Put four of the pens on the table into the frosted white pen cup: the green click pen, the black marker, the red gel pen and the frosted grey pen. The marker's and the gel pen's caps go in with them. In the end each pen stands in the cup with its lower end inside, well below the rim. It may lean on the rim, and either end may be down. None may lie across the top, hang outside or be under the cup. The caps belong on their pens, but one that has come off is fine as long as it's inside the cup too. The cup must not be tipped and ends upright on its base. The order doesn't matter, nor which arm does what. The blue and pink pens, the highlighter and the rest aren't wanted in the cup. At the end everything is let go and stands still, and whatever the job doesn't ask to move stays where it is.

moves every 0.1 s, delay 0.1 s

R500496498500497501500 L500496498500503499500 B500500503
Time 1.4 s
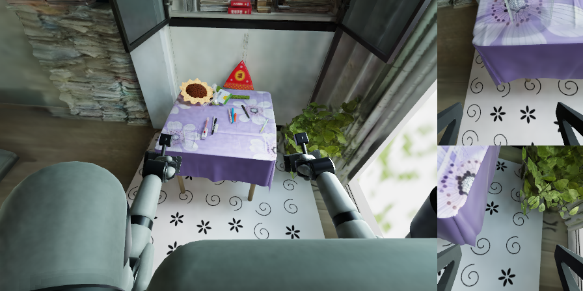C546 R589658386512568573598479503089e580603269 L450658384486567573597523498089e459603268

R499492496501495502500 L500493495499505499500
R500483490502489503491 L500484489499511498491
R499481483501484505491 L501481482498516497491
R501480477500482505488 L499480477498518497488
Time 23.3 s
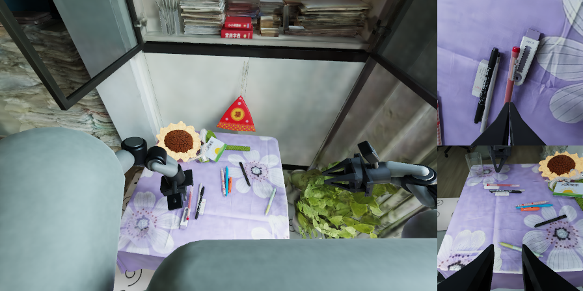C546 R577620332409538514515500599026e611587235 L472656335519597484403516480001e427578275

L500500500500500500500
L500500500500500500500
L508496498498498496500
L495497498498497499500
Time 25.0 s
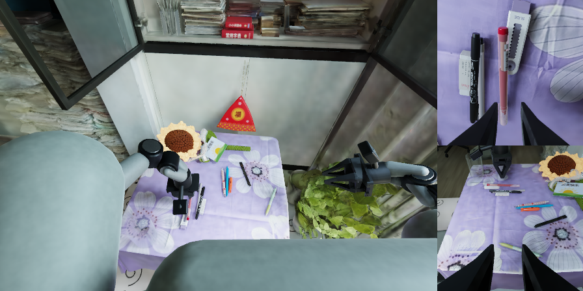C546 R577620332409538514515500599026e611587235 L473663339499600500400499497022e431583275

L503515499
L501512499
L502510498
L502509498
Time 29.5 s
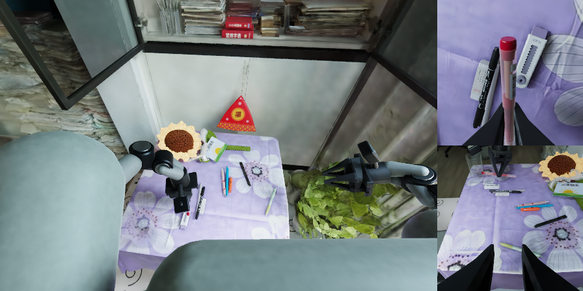C546 R577620332409538514515500599026e611587235 L474659335515598487403512479008e429580274

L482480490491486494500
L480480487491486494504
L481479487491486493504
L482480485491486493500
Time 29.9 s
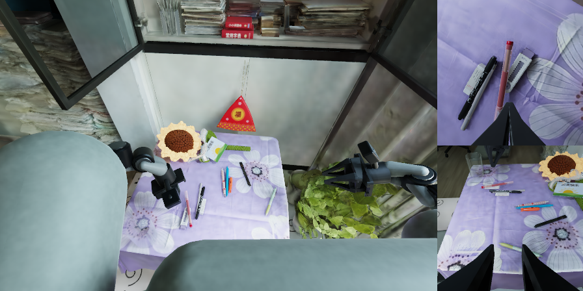C546 R577620332409538514515500599026e611587235 L469653331527594479410517460000e422574271

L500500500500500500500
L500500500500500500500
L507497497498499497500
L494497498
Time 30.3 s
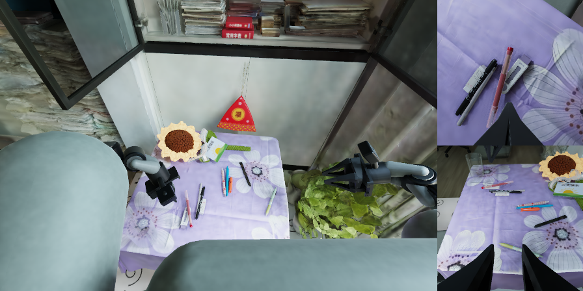C546 R577620332409538514515500599026e611587235 L467649329534591476415519451000e420570270

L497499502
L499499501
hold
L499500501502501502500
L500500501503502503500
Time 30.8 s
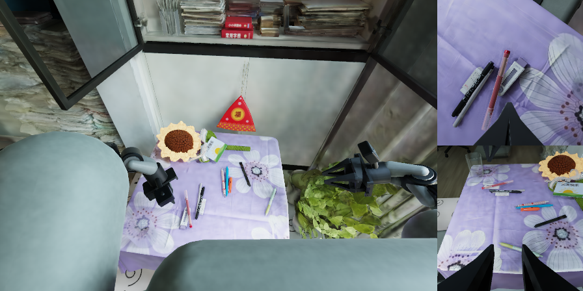C546 R577620332409538514515500599026e611587235 L465649328534591475416518450000e419569269

L505500499507505506500
L509503497509507509500
L516504494510508509520
L516505493509507508520
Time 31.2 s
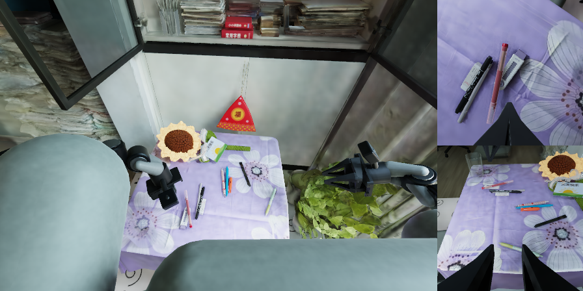C546 R577620332409538514515500599026e611587235 L467648329522596483410513457002e418568267

L514505492505505505514
L511504493504504504500
L509503496505504505500
L510503494504505505500
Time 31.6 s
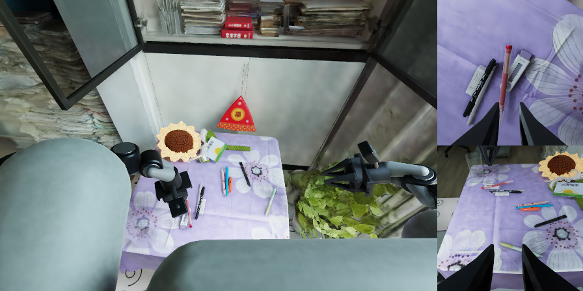C546 R577620332409538514515500599026e611587235 L472649327514599490407509464019e418569266

L507504494503504505500
L507503496503503503500
L508502497505505505500
L507503496507506508500
